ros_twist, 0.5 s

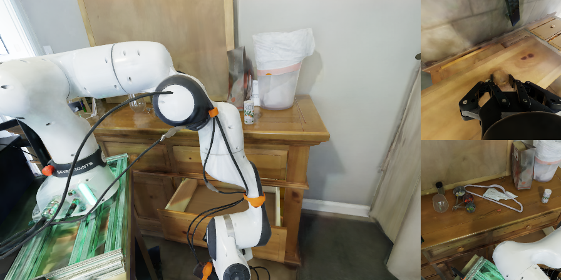R 349 -46 -390, 8 79 -60, -69 48 54, 46. Camera 218 -586 349, 24 86 -46, 94 -32 -10

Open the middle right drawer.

twist: {linear: {x: 0.001, y: 0.002, z: 0.001}, angular: {x: -0.01, y: 0.01, z: 0.01}}
gripper: {position: 0.066}
